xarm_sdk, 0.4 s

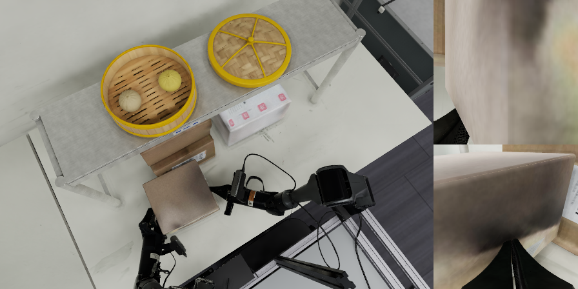R 265 106 74, 70 68 -22, 70 -71 3, 0. L 283 314 88, 79 -43 -44, -49 0 -87, 62. Camera 114 180 1099, 26 -16 -95, -52 -86 0
right.set_servo_cartesian([265.1, 105.8, 74.2, 172.7, -77.3, 51.6])
right.set_gripper_position(0)
left.set_servo_cartesian([282.6, 314.4, 88.3, -117.1, -12.2, -112.6])
left.set_gripper_position(527)

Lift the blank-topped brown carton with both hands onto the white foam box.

right.set_servo_cartesian([254.5, 117.3, 138.2, 168.2, -83.1, 63.2])
left.set_servo_cartesian([264.1, 273.2, 136.9, -114.1, -13.3, -119.5])
left.set_gripper_position(538)
